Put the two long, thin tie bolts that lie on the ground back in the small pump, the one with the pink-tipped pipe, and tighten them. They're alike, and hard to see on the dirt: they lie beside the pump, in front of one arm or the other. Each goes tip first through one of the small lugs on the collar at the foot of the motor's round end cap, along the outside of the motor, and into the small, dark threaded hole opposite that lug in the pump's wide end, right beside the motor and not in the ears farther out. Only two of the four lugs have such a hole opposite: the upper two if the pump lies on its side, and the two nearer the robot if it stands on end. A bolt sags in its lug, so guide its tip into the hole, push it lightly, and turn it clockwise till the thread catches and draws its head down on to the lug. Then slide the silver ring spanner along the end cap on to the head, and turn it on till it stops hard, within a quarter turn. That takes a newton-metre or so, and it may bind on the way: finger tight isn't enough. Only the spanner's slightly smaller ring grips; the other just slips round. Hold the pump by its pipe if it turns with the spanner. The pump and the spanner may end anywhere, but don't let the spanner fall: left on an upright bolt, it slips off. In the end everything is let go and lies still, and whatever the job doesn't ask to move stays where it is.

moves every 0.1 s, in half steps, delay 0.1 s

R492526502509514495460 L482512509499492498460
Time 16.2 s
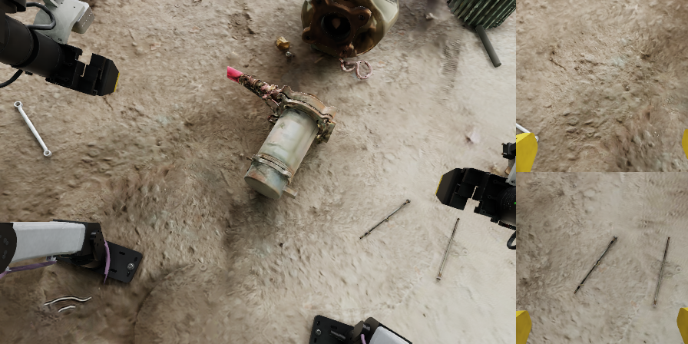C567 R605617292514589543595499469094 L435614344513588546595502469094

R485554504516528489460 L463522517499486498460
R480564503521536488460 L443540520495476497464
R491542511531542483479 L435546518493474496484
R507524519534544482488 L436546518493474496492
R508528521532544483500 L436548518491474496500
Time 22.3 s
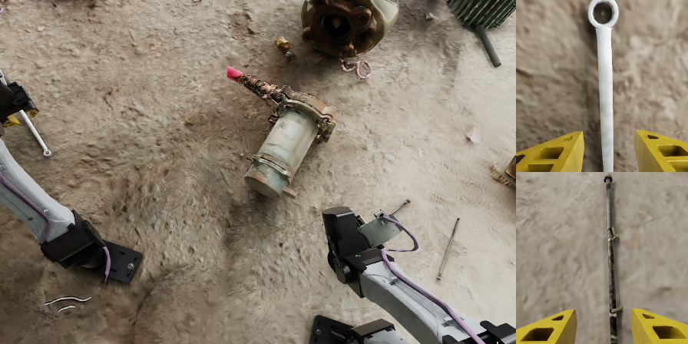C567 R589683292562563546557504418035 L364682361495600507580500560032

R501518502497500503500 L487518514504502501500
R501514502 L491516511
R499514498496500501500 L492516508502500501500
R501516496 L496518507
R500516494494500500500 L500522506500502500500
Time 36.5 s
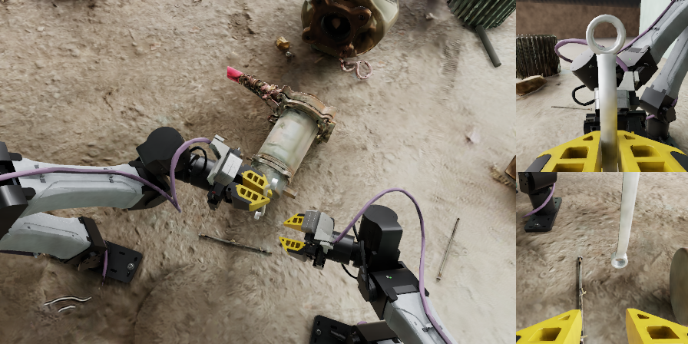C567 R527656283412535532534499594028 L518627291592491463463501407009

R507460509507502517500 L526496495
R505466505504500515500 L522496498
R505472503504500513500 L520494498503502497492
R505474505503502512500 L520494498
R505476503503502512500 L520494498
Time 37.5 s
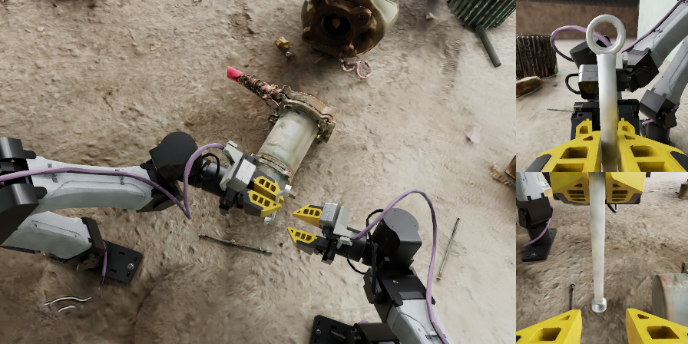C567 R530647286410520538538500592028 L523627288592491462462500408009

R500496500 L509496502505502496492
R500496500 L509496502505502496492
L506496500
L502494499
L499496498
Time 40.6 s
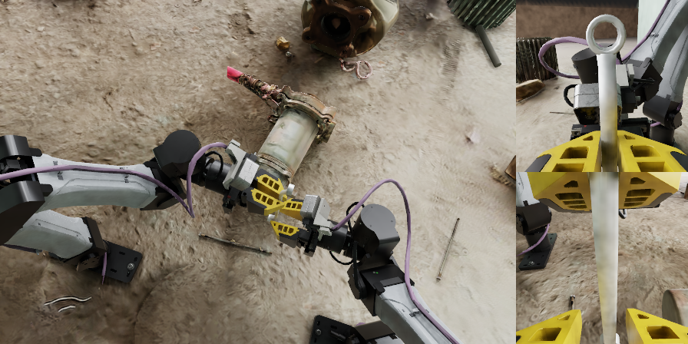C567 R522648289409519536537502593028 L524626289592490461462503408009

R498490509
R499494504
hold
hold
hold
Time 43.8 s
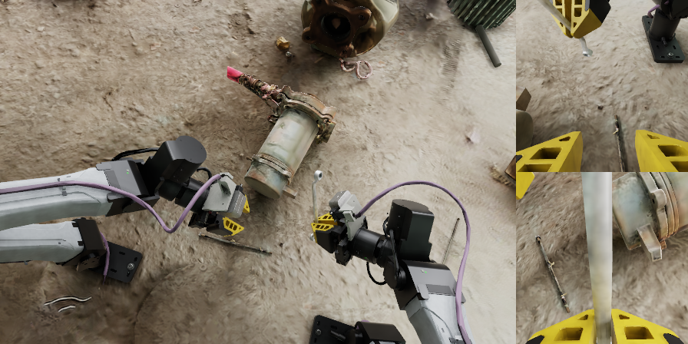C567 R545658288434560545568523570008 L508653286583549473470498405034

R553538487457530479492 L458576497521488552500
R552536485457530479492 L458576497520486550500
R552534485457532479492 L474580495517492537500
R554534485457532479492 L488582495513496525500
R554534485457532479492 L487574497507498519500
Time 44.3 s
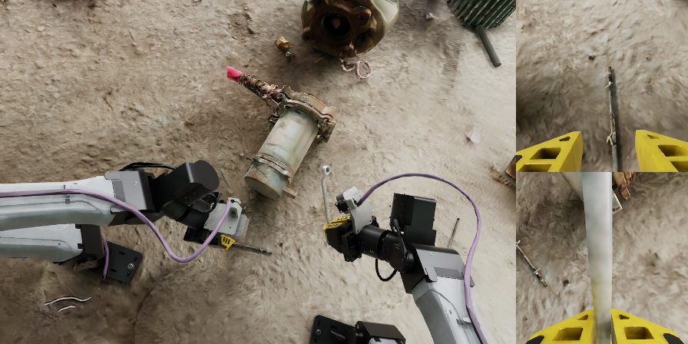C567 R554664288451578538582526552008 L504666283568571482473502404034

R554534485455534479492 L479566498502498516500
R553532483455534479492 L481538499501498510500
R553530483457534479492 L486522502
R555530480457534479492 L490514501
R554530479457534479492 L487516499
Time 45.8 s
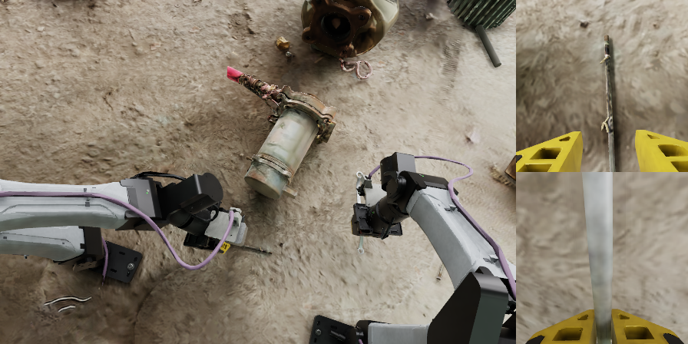C567 R580681289496599490600503492008 L501675282562577484474501403034

R514522484488510495492
R508522483489506497492
R505522480489506499492
R504524476487506499492
R505526472487506499492
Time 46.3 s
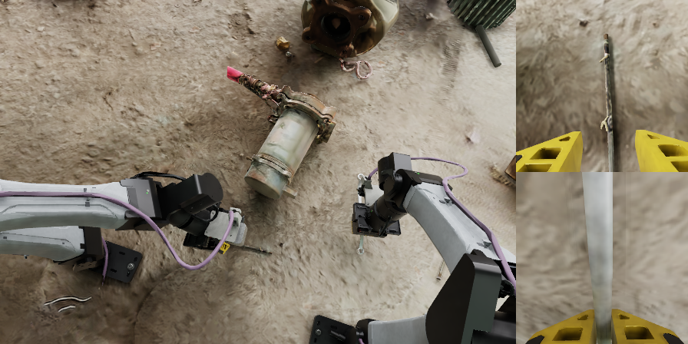C567 R582685290498599488599501489008 L501675282561577484474501403034

R503528468485504500492
R503524466485504500492
R503518468485504500492
R503512468487504499492
R503510468488504501492
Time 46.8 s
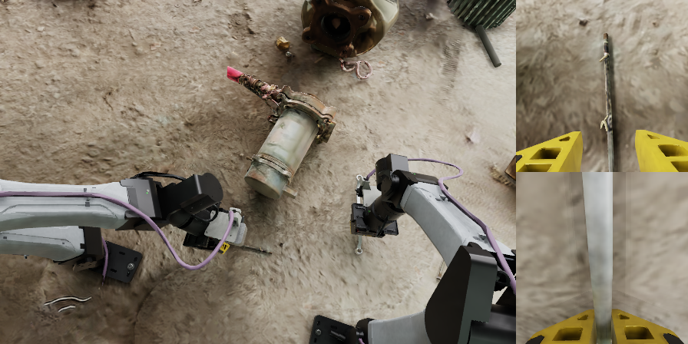C567 R582687291498599487599501489008 L501675282561577484474501403034

R503510468488504501492
R501510466485504500492
R500508471488504501492
R498504478490502501492
R499504482492502500492
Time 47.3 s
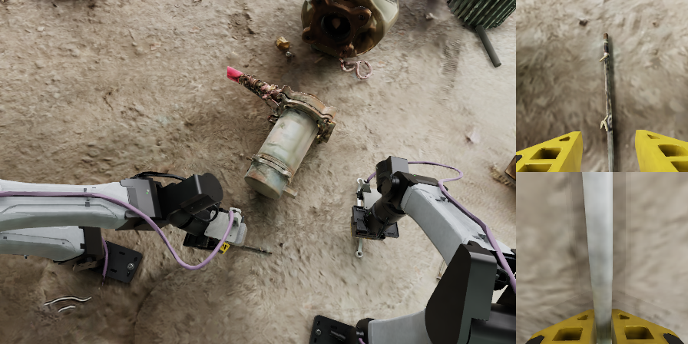C567 R583688288497599484599501488008 L501675282561577484474501403034

R499502488
R500502494
hold
hold
hold
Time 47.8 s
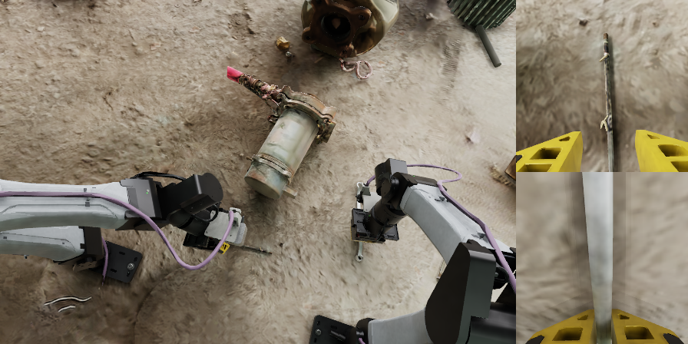C567 R582688286497598481599500487008 L501675282561577484474501403034

R500500500500500500517
R501500502502500499517
R501500502502500499514
hold
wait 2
R499476488496500501511
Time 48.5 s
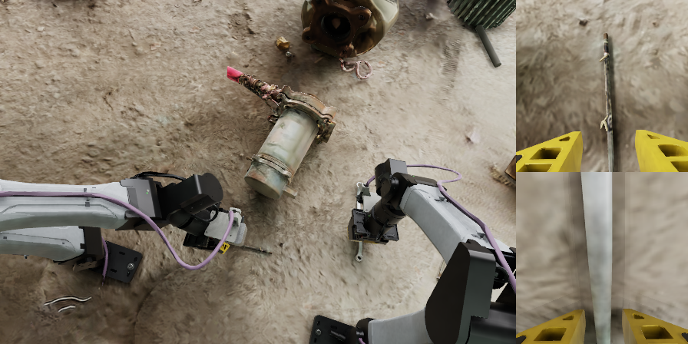C567 R582688286497598481599500487024 L501675282561577484474501403034

R497454474488500503511
R516436491504500499506
R539422520525500493500
R566428529542504486500
R580442525548506485500
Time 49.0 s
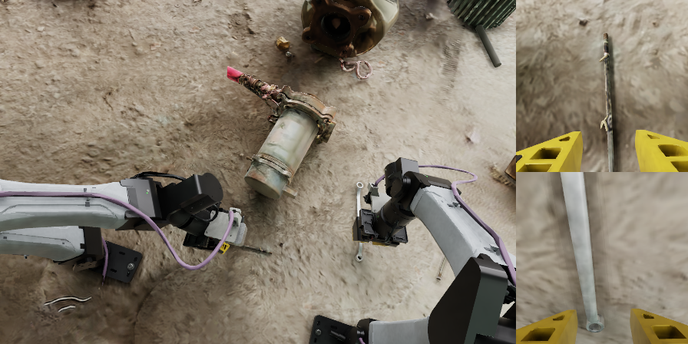C567 R586682285497599484599500483034 L501675282561577484474501404034

R562464520536502488500
R563480511534502488500
R570484512538502487500
R557484511534502488500
R565476517540502487500
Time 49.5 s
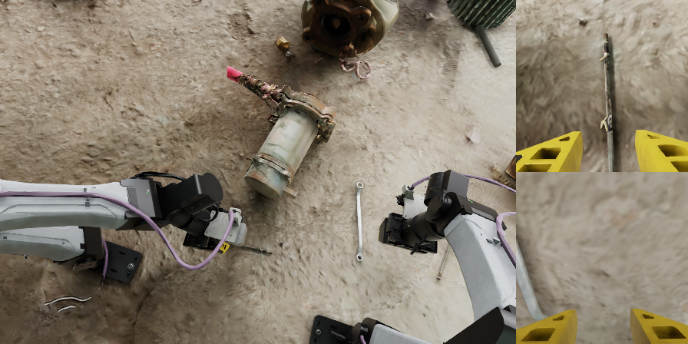C567 R600677283504600503596497473034 L501675282561577484474501404034

R570474526546502485500
R556478524539500489500
R565474523542502486500
R570470528545502483500
R557472526540500487500
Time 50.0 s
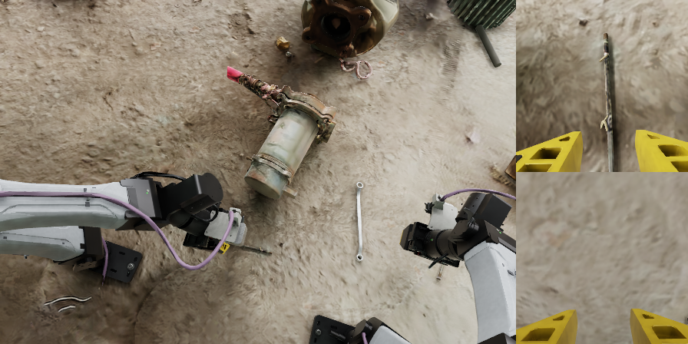C567 R613675282512597520594496465034 L501675282561577484474501404034

R567466525543502484500
R575462529548502480500
R563466526543500482500
R570462526544502479500
R569458531544500477500
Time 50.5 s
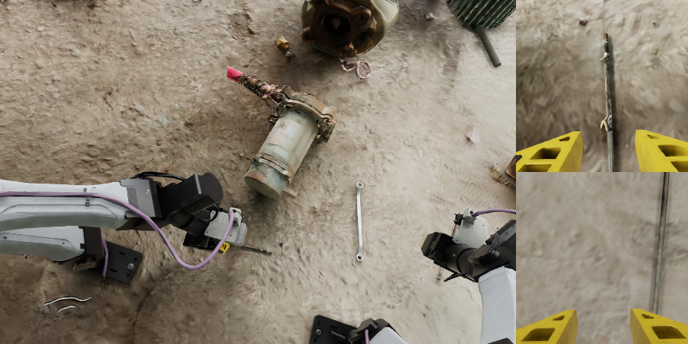C567 R625674280520591535589497454034 L501675282561577484474501404034

R568458529544500479500
R558472521534500482500
R543484521527496484500
R530496519521496488500
R525498516518496491500
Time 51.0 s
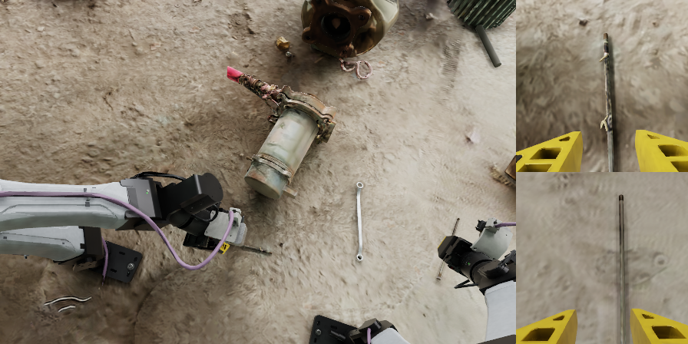C567 R635673279528584546586499448034 L501675282561577484474501404034

R525494516516496489500
R525490516516496489500
R523492514514496490500
R521492515514496490500
R521494515514496490500
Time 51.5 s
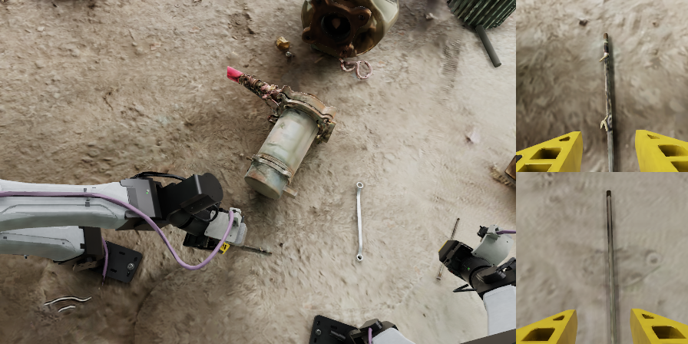C567 R637676277530582548584501446034 L501675282561577484474501404034

R517488516512496490500
R516484518512494490500
R514480521512494490500
R512480520512494490500
R512482520510494491500
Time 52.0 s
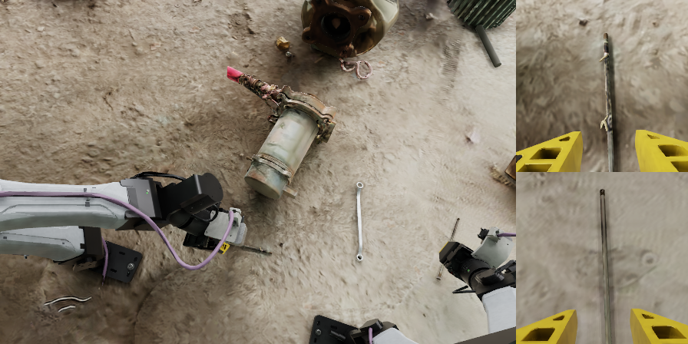C567 R638677277531582549583501445034 L501675282561577484474501404034

R509484518510494493500
R509484516509494493500
R505488511507494494500
R504492507
R503496503
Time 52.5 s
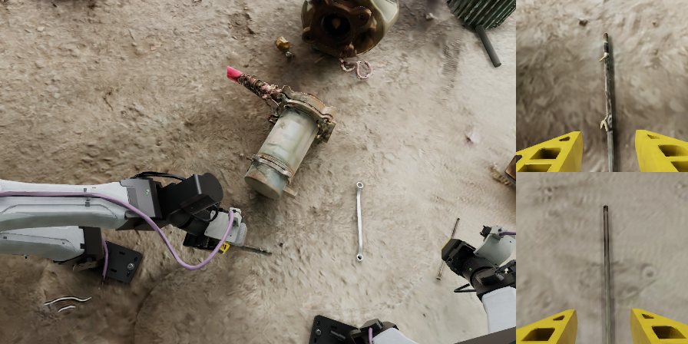C567 R640675279532579553585501447034 L501675282561577484474501404034

hold
hold
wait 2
R514506506501504496500 L517504501502498493500
R527512513504506491500 L533508505504496486500
R527530515502506493500 L536524502503496489500
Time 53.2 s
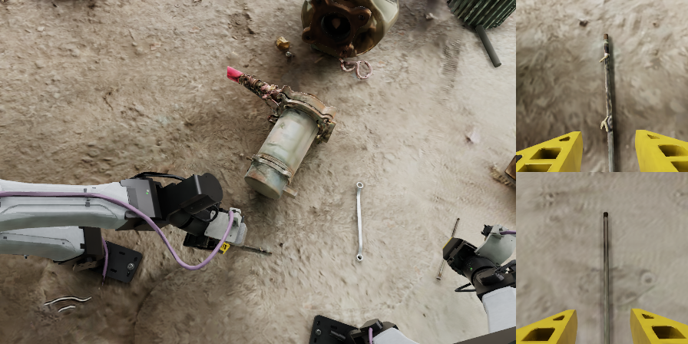C567 R641675280533577554585500448034 L501676282562577484474501404034

R520540513501506496500 L532534502502496493500
R515536508499506498500 L525530501503496495500
R508528506 L518524503501496496500
R505520505499504498500 L514518504
R503520503 L510518506499496498500
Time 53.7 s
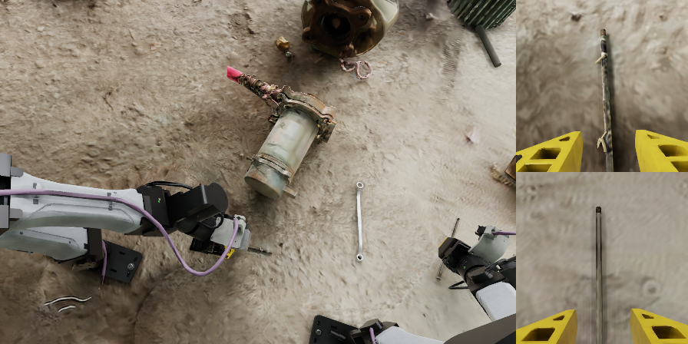C567 R643682281534577554585500447034 L504683281563576484473502404034

R501520502496504501500 L505518505
R498520501 L505516503501496502500
R496520499 L502516501
R495522497497504503500 L502518501
R497520497 L502516501499496502500
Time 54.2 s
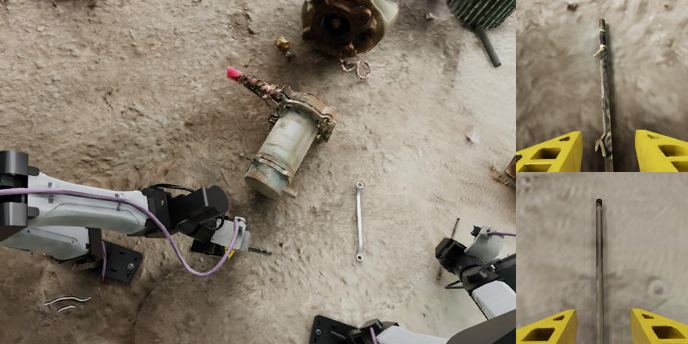C567 R643685282534577554585500447034 L504686281562577484473502404034

R499512498 L503512503
R500506500 L505504505
R500504500 L505502505
R499506498 L505502505
R498506499 L505502505
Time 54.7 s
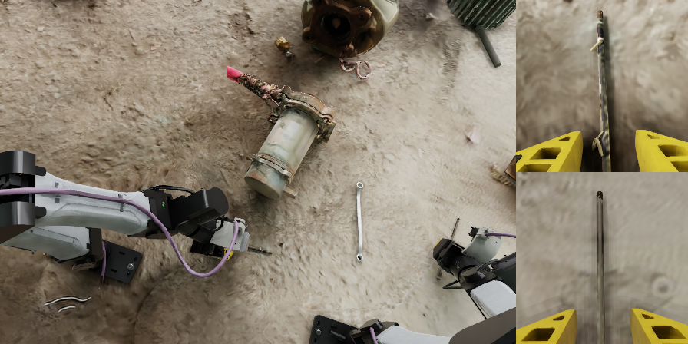C567 R643687282533577554585501447034 L503687280561577484473501404034

R498506499 L505502503
R498504499 L503502503
hold
hold
hold
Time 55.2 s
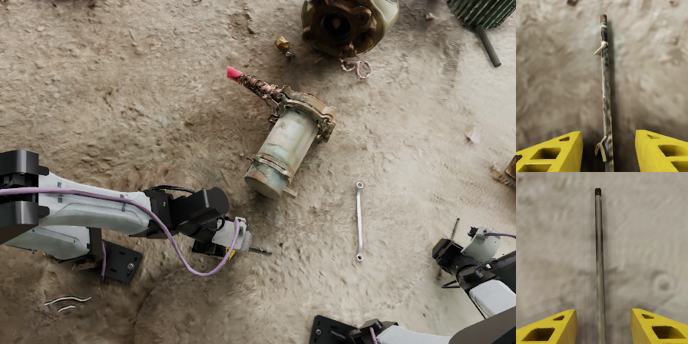C567 R643687281534578553584500445034 L504687281562577484474501403034

hold
hold
hold
R500500500500498500465 L498502501501500502466
R500500500500498500465 L498502499501500502466
R500500500500498500486 L498502499500500500486
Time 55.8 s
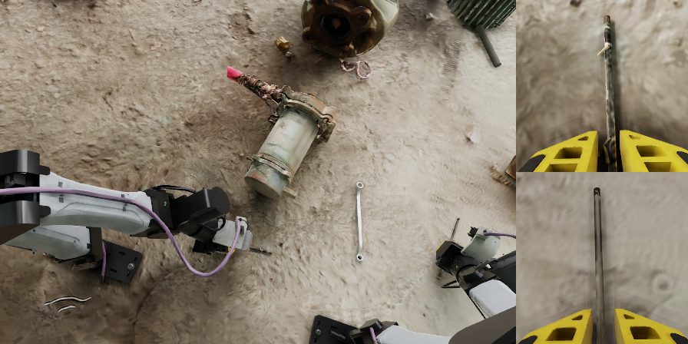C567 R643687281534578552584500445009 L505687281562577485475502403009

L495502497
L495502497
L495504497
R484492494496500509496 L482490495496500509496
R467482486492500517496 L469478492494498516496
R448454494499502519496 L482446501491484507496
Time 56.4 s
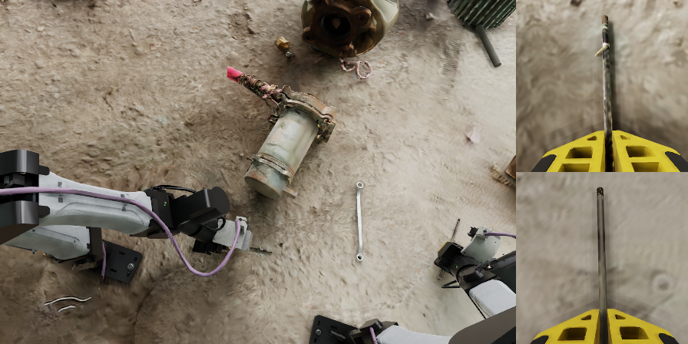C567 R642687281533579552584501445004 L504687281561578485475501403004

R435430504509504518496 L502422514490470493496
R422432511515504517496 L516420520489464482496
R411450510517504518496 L521428521490462480496
R401480503513502523496 L516444520491464482496
R396494498509504526496 L512452520491466482496
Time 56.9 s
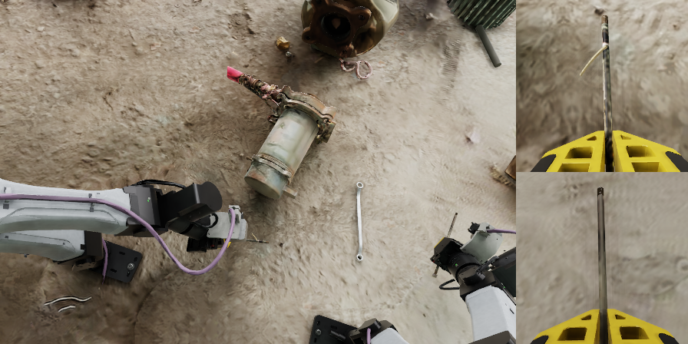C567 R630676282529578556584508446004 L501678283563577491492495400004

R400492499511504526496 L507456519491466482496
R402488498513506523496 L503462518489466482496
R402488498513508523496 L501464518489464484496
R402490498511508524496 L501464518489464484496
R408492497509510524496 L501464518489466484496
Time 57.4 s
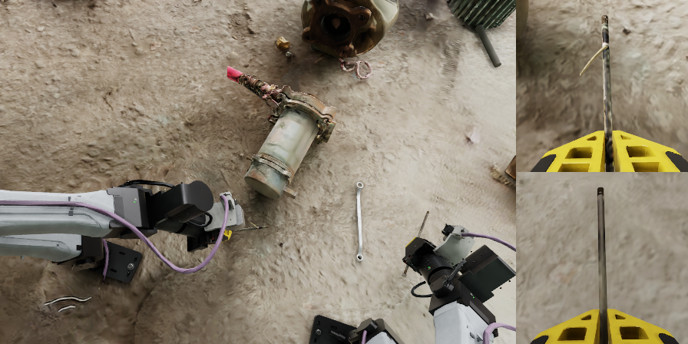C567 R611675282519576562582522448004 L501673286568573501513489401004

R415494493508514523496 L499464519491464482496
R417496492508516521496 L499466519489464484496
R421496493507516517496 L499466517491466484496
R424492496509518516496 L499466519491466484496
R429488497511518516496 L499464519491464484496
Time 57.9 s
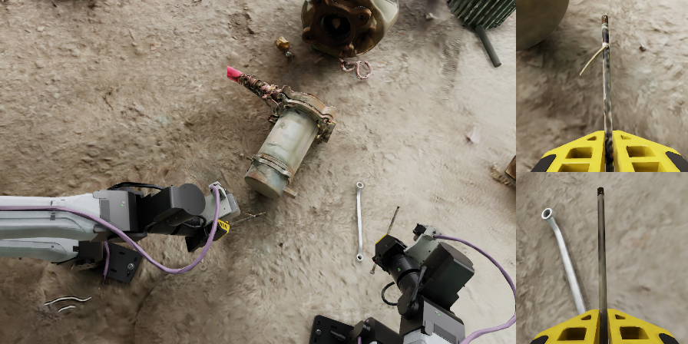C567 R590672284509572568581535453005 L499669288570570510532481407004

R431486499514520513496 L498466521491464484496
R463492496509522510496 L499472517494472485496
R468490498511524511496 L499470519494472485496
R468484503513526511496 L499468517494472485496
R443478510518518512496 L499466517493470483496
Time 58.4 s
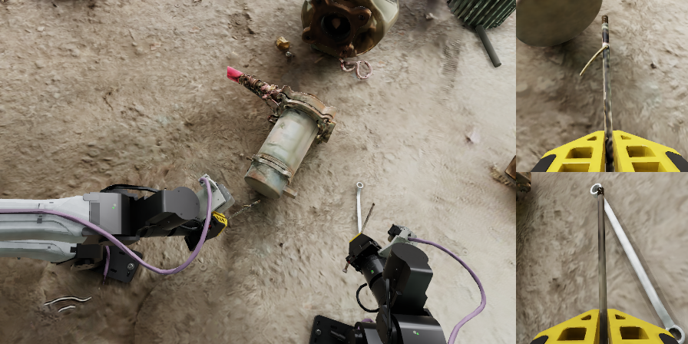C567 R574670284503568573578544456005 L498666290570568519547475416004

R461478509517518510496 L502466516496476485496
R471474514520524513496 L503464518495474483496
R466468518523526514496 L503462520495472483496
R441466521526518518496 L503456518495468481496
R456466521523518516496 L505454517497474482496
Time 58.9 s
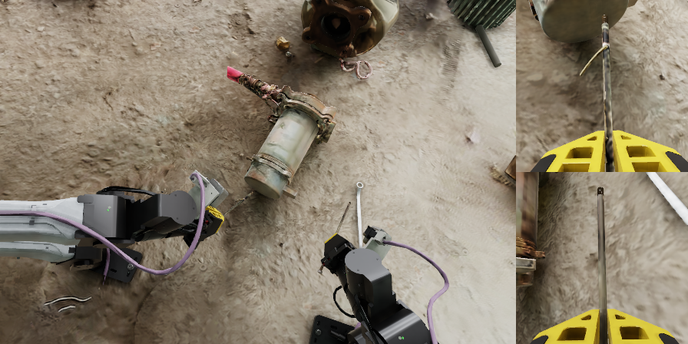C567 R559669284496565575577551461005 L496665292568568527559470425004

R460454528529524521496 L505450519497472480496
R452444530532524526496 L506444523496468478496
R436440530533520528496 L506440523495466476496
R427434529533518530496 L506440523494464477496
R424428532534518534496 L505442524494464477496
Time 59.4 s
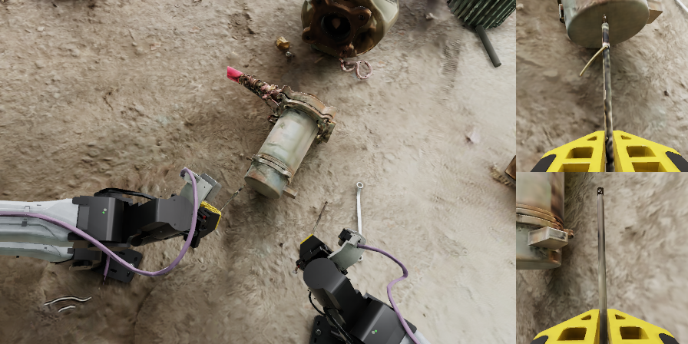C567 R546669284492561579573558464005 L494663294566567535570465437004

R417428530533516534496 L502444522494464477496
R444434528527516530496 L503452518497472480496
R441438527527512528496 L508452512499482482496
R437442526524508526496 L513452509501490483496
R425448523524504525496 L518450505503494482496
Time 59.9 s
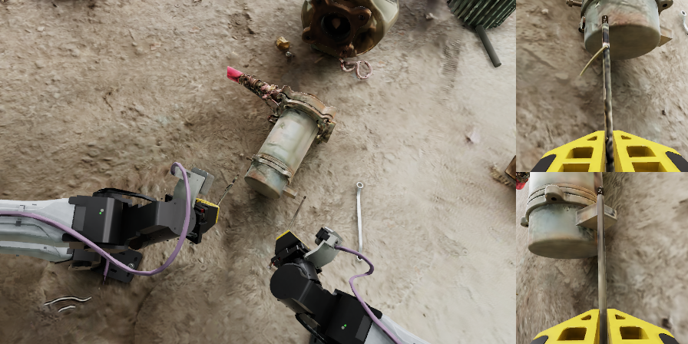C567 R532666286486553584567567468005 L493660296562566542577459450004

R436450522521504523496 L520452505503496482496
R452456528518504520496 L518456505504498484496
R463464531514504515496 L514460506504498486496
R467472532513502509496 L514460506504498486496
R471474529512500507496 L514460506504498486496
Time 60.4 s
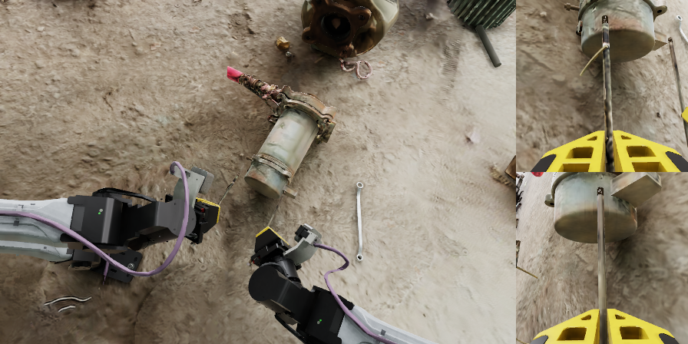C567 R521666288481549585565571473005 L494658296563565543576458451004

R478470525510500507496 L514460506504498486496
R486470525508502508496 L512466507503498487496
R494470524508504508496 L509476504501498489496
R499476525508506506496 L507486502502498493496
R503480524507506504496 L506492500
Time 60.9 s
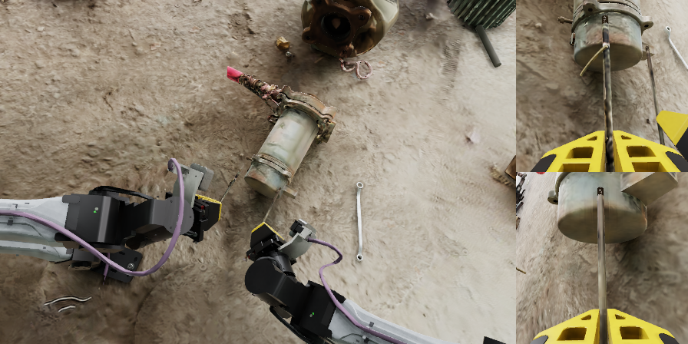C567 R520666290481548585565571474005 L495654296565561544575455451004

R503484524505506503496 L504494501
R502482520505506505496
R498478515505504505496
R495474512508502506496
R495474512508502506496
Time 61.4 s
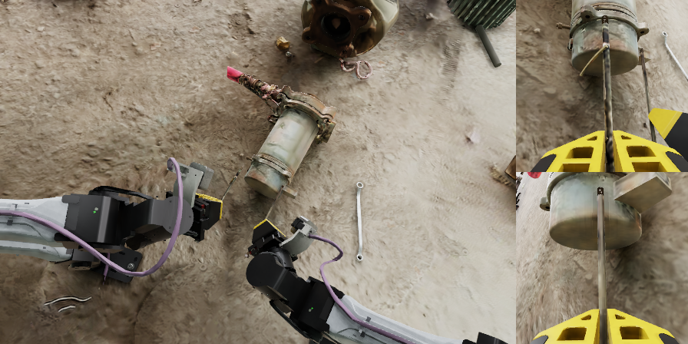C567 R521668292483549585566570473005 L496653297566560545574454451004

R495474512508504506496
R497474511508504506496
R497476511505504505496
R499480511505504505496
R500484506505504503496
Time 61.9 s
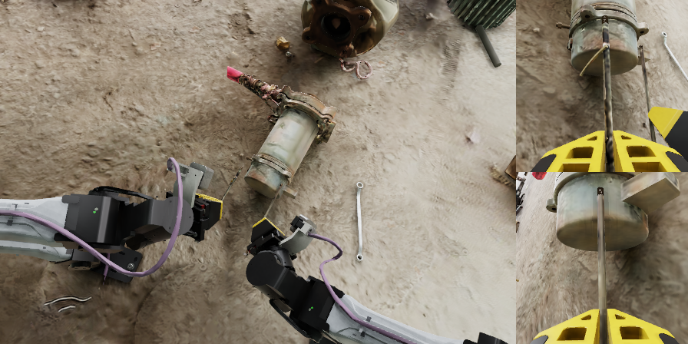C567 R520666293482548586564572474005 L496653297566560545574454451004

R503492503
R504494501
R502496499
hold
hold
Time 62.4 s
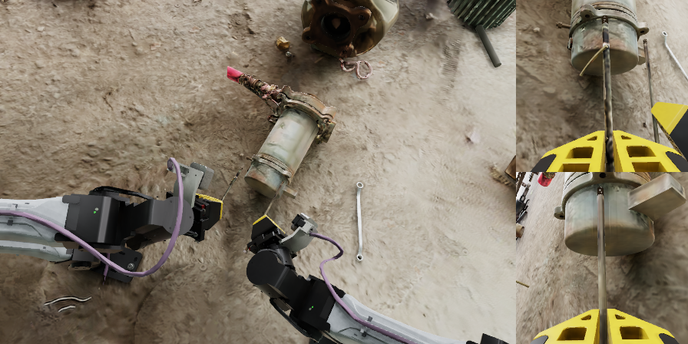C567 R520665294483546587563573474005 L496653297566560545574454451004

hold
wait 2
R502502506
R503504510499502496496
R500504508
R498504507
